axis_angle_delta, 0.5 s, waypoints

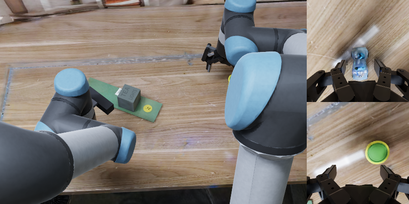R 629 -202 74, 0 0 -100, -45 -89 0, 85. L 442 220 22, 0 0 -100, -71 -71 0, 56. Camera -104 66 1009, 56 -4 -82, -7 -100 0

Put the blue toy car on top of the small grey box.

right position: 0.0 0.0 0.0; rotation: -0.82 0.17 -0.54 0.1; gripper: 8.5
left position: -0.1 0.0 0.0; rotation: 0.37 0.93 -0.04 0.2; gripper: 1.4
